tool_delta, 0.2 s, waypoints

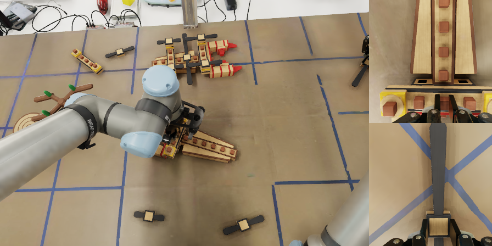R 649 760 579, 0 100 0, 78 0 -63, 30. L -76 722 293, 2 100 1, -34 1 -94, 13. Camera 786, -6 91 41, 100 7 0

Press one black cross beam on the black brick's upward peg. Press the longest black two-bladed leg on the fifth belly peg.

R500500500500500500470 L500500502500500500487
